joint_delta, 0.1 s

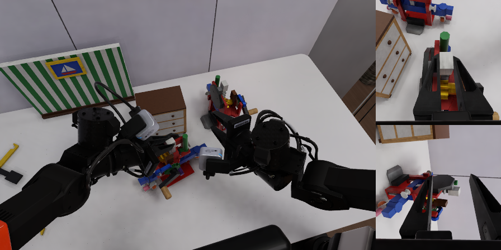R joints 44 87 -42 -25 -24 -71, 331 -112 193, 89 31 -33, 37 -9 93, 40. L joints -37 102 -68 -1 -30 21, 317 1 169, 27 -83 -49, -95 -31 0, 14. Camera 58 25 663, 51 -13 -85, -26 -97 0

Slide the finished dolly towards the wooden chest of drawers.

R475506474527500590501 L496501495511504496486
